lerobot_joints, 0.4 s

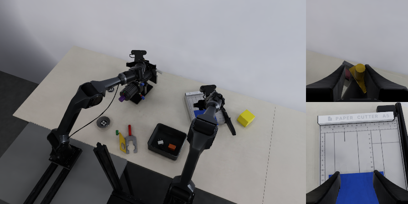R joints -2 123 -89 24 40 -47, 506 -286 90, 41 22 -89, 46 -89 -1, 51. L joints -27 132 -113 63 42 -80, 600 122 190, 84 21 -50, 25 -97 0, 29. Camera -275 -278 1154, 54 21 -82, 36 -93 0
{"right_j1.pos": -1.6, "right_j2.pos": 122.5, "right_j3.pos": -89.5, "right_j4.pos": 23.9, "right_j5.pos": 39.8, "right_j6.pos": -46.9, "right_grip.pos": 51, "left_j1.pos": -26.7, "left_j2.pos": 132.5, "left_j3.pos": -112.6, "left_j4.pos": 62.6, "left_j5.pos": 41.6, "left_j6.pos": -79.7, "left_grip.pos": 29}

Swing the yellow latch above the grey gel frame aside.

{"right_j1.pos": -1.6, "right_j2.pos": 122.5, "right_j3.pos": -89.5, "right_j4.pos": 23.9, "right_j5.pos": 39.8, "right_j6.pos": -46.9, "right_grip.pos": 50, "left_j1.pos": -26.4, "left_j2.pos": 132.6, "left_j3.pos": -113.0, "left_j4.pos": 62.5, "left_j5.pos": 42.4, "left_j6.pos": -79.8, "left_grip.pos": 28}
